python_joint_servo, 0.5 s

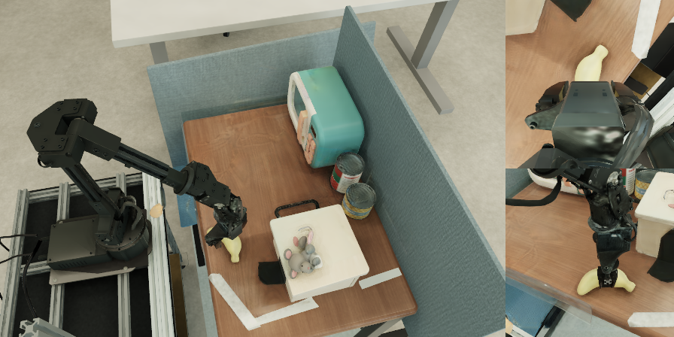R joints -12 -6 47 3 45 45, 213 -42 47, 1 1 -100, -85 -53 -1, 55. Camera 205 -381 801, 10 54 -83, 98 -17 0
arm.servo_j([-0.211, -0.101, 0.813, 0.054, 0.791, 0.779])
arm.gripper.move(0.055)

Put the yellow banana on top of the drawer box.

arm.servo_j([-0.207, 0.003, 0.866, 0.058, 0.642, 0.777])
arm.gripper.move(0.020)
